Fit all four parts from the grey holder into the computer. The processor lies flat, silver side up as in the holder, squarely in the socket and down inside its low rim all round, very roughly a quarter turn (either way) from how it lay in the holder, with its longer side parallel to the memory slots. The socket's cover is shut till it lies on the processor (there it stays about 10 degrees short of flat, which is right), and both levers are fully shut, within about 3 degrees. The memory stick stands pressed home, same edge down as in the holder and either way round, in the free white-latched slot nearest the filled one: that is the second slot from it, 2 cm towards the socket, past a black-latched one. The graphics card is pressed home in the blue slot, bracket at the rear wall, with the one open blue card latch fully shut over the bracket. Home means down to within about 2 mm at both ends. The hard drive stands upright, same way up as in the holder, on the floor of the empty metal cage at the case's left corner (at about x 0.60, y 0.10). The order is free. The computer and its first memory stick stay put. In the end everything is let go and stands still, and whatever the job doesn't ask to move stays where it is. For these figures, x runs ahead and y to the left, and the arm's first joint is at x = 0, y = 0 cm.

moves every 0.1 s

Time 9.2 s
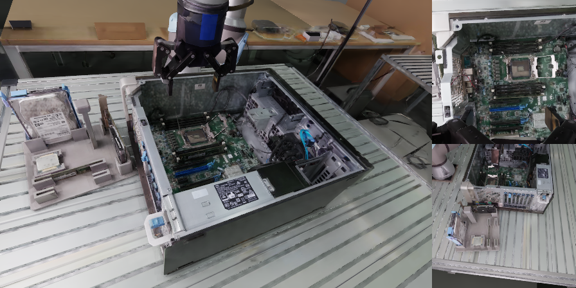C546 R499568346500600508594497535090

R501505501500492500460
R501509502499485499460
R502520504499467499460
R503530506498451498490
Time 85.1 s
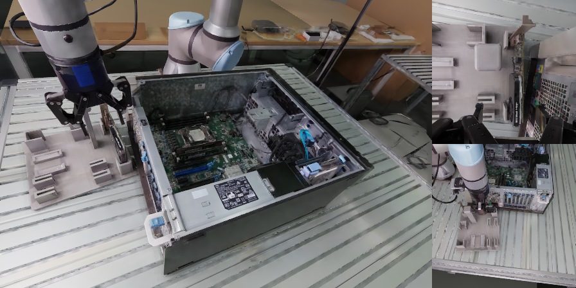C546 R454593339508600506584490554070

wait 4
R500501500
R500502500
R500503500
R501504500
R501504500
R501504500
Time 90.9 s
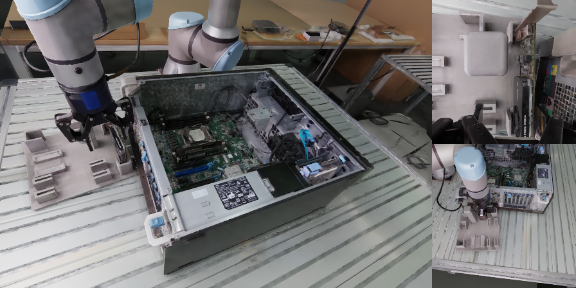C546 R453606338507600505584491554070

R501504499
R501504499
R501504500
R501504500
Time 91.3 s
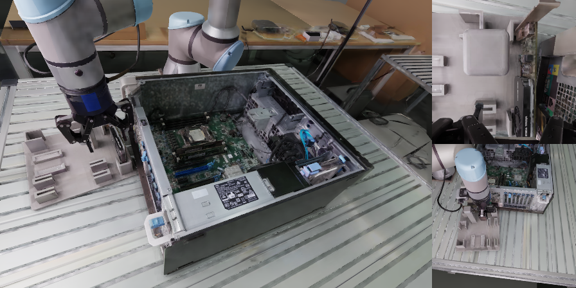C546 R453606338507600505584491554070

R501504500
R501503500
hold
hold
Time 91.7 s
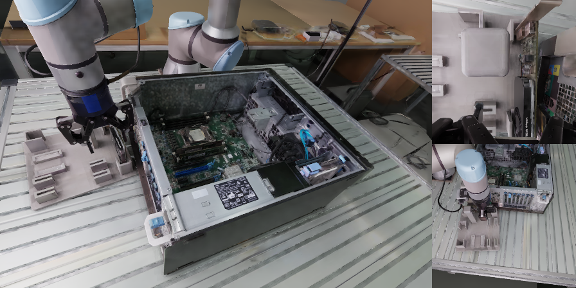C546 R454607338507600505584491554070

hold
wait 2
R501500500499500499488
R502500500499500499488
R502500501499500499478
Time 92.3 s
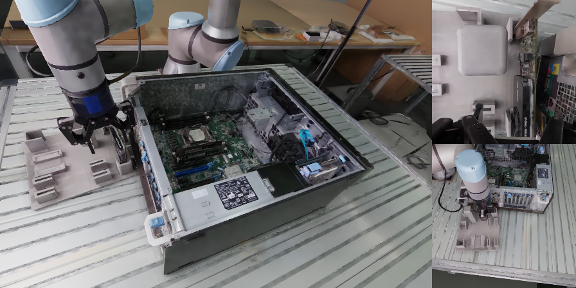C546 R454607338508600505584491554070

R501500501500500500478
R501499501500500500478
R501499501500500500482
R501499501500500500482
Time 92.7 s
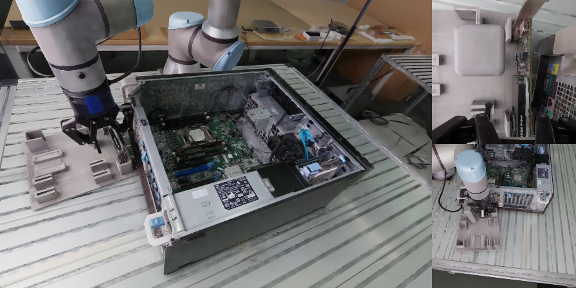C546 R455608338509600505584490554045

R501499502500500500485
R502499502500500500484
R502499502500500500486
R501499501500500501485
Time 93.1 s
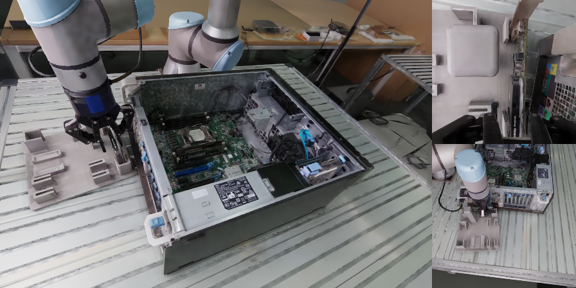C546 R455608339509600505584490554033

R501499501500500501487
R501499501500500501484
R500499501500500500486
R500499500500500500478
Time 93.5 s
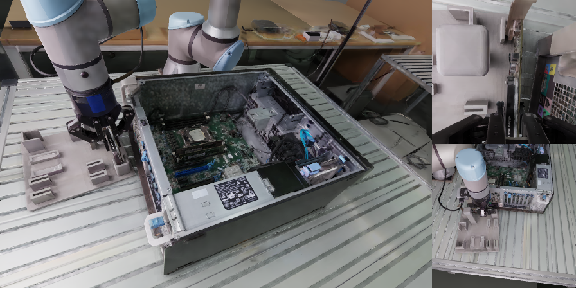C546 R455608339508600505584491554018

R501499500500500500480
R501499500500500500484
R500499500500500500484
R500499500500500500484
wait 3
R500497500
R499494499
R498486499
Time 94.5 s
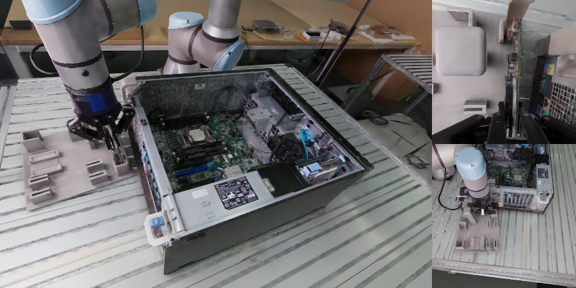C546 R455607339508600505584491554016

R497480498
R496473497
R496469497
R495461497
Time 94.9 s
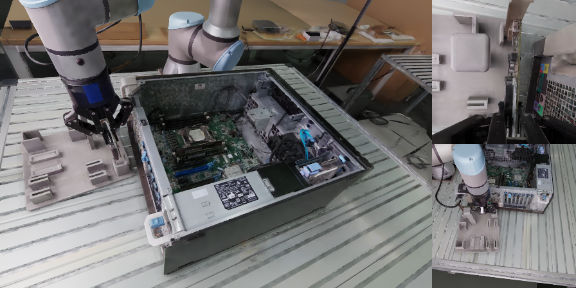C546 R455602339508600505584491554016

R495454497
R495456498
R495460498
R496472499
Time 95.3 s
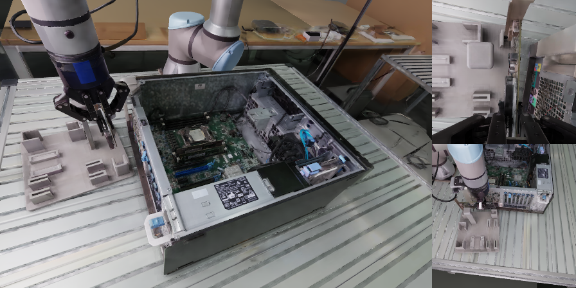C546 R454591338508600505584491554016

R497482499
R498490499
R498495499
R498498499
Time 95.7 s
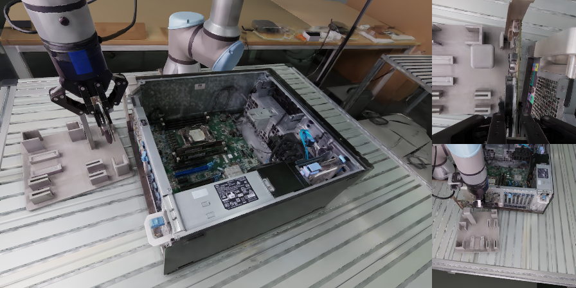C546 R454588338508600505584491554016

R498499499
hold
hold
hold
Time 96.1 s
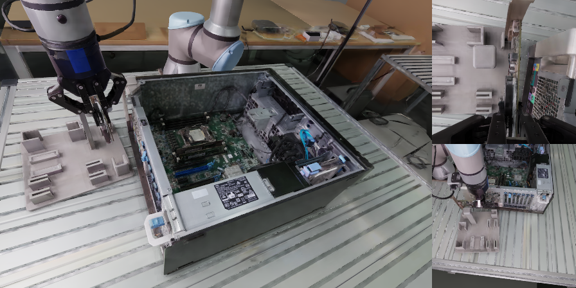C546 R453587338508600504584491554016

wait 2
R501495500
R501488500
R502468501500499500490
R504450501500497500490
R512427500499491501490
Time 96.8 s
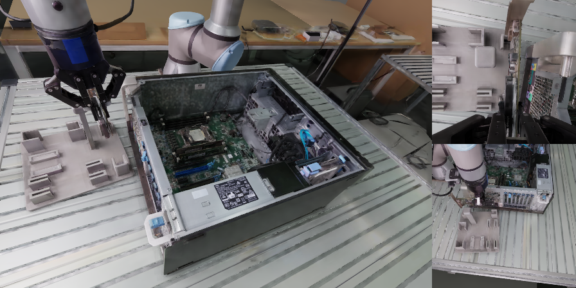C546 R454581338508600505583491555016

R519411500499485501490
R532403500498476501490
R544401500498468502490
R564417499497458503490
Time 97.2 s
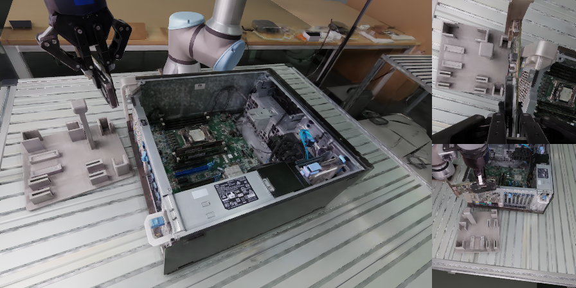C546 R460560338507600505572492569016

R580433499497450503490
R595455498496443504490
R605472498496439504490
R611487497496437504490
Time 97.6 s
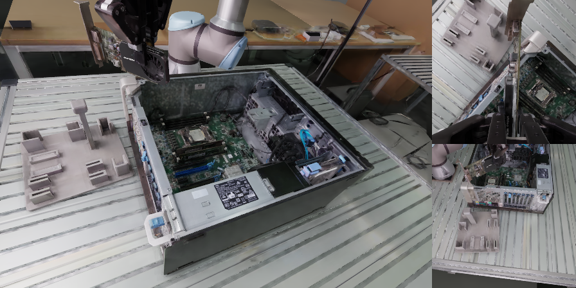C546 R481547337502600504536496593016

R613496497496436504490
R603514497496440503490
R593530498496445503490
R570556499497455503490
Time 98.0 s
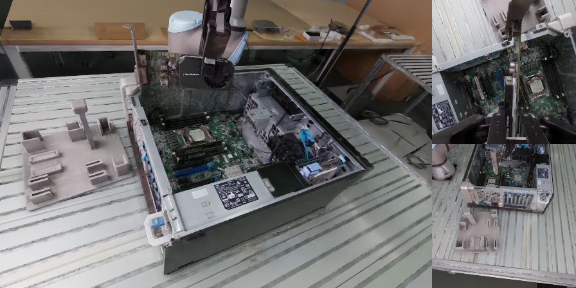C546 R506549336498600500486500599016

R550577500498463502490
R531594501498473502490
R517606501499479501490
R509606502499486501490
